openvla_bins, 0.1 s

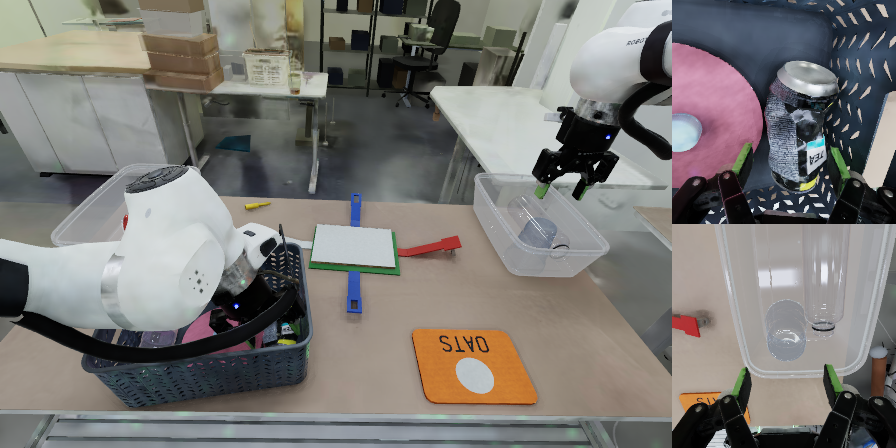R 471 -59 706, -5 79 61, 100 3 4, 77. L -107 197 584, 29 72 63, 94 -33 -5, 73. Camera 555, 5 -79 -61

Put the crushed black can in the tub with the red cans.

128 128 128 128 128 128 232 128 128 128 128 128 128 223
